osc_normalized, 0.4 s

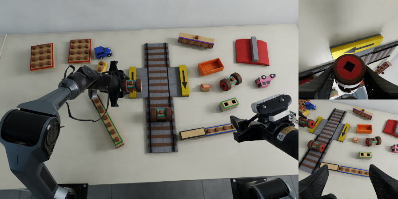R 193 -240 252, 68 23 -70, 32 -95 0, 76. L 397 115 77, 33 -49 -81, 92 -1 38, 51. Camera -25 34 827, 43 -1 -90, -3 -100 0

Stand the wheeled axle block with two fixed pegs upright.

[0.000, 0.000, 0.000, 0.000, 0.000, 0.000, -0.52, 0.001, -0.001, -0.077, 0.000, 0.000, 0.000, 0.78]
